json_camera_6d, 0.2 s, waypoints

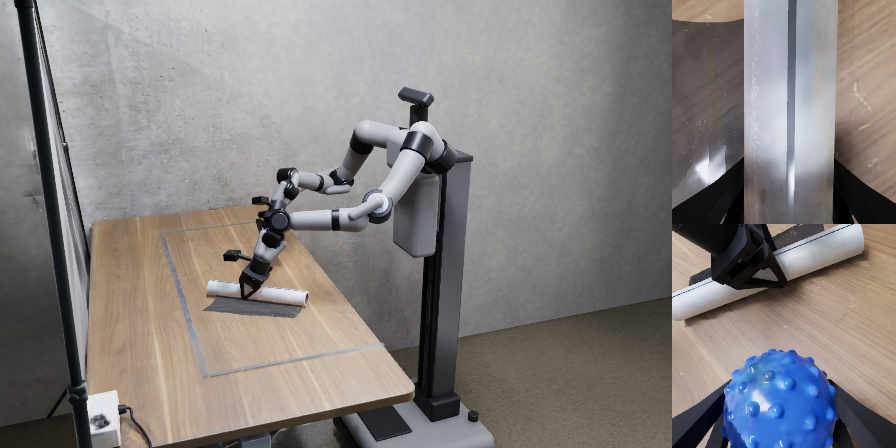R -217 46 2040, -17 84 -51, -86 13 49, 55. L -267 208 1894, -40 82 41, 24 -33 91, 45. Base. Camera 865, 0 -94 -34
{"right": {"position": [-0.217, 0.046, 2.040], "rotation": [-0.481, -0.523, -0.703, -0.860, 0.128, 0.493], "gripper": 0.055}, "left": {"position": [-0.267, 0.208, 1.894], "rotation": [-0.884, -0.462, 0.066, 0.242, -0.333, 0.911], "gripper": 0.045}, "base": [0.000, 0.000, 0.000]}

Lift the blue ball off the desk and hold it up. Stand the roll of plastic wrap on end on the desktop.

{"right": {"position": [-0.217, 0.046, 2.040], "rotation": [-0.481, -0.524, -0.703, -0.860, 0.127, 0.494], "gripper": 0.047}, "left": {"position": [-0.267, 0.205, 1.892], "rotation": [-0.885, -0.462, 0.066, 0.240, -0.330, 0.913], "gripper": 0.000}, "base": [0.000, 0.000, 0.000]}
